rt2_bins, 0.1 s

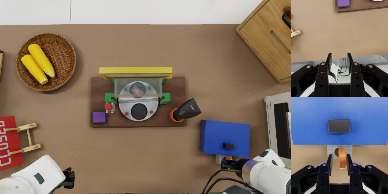R 315 -319 81, -1 3 -100, -11 -99 -3, 30. L 342 264 303, 0 0 -100, -11 -99 0, 35. Camera 484 11 870, 13 1 -99, -1 -100 -1

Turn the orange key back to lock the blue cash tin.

0 128 128 128 128 128 128 168 128 128 128 128 128 128 153
